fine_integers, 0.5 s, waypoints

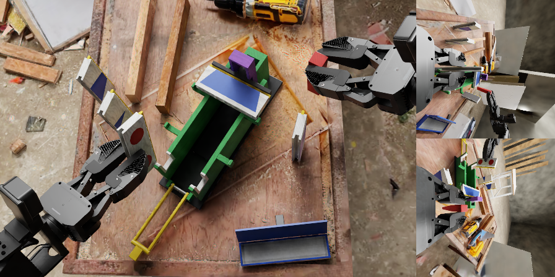R 469 -218 163, 70 57 -42, 63 -77 0, 22. L 432 116 148, 56 -77 -31, -77 -62 13, 15. Camera 141 -52 849, 36 5 -93, -29 -94 -17
46912,-21817,16348,-22448,-8051,-14302,2185,43239,11557,14836,19779,-8351,13340,1497

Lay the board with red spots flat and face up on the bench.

46906,-21807,16341,-22460,-8045,-14290,566,42576,15081,11911,21042,-2373,9026,0
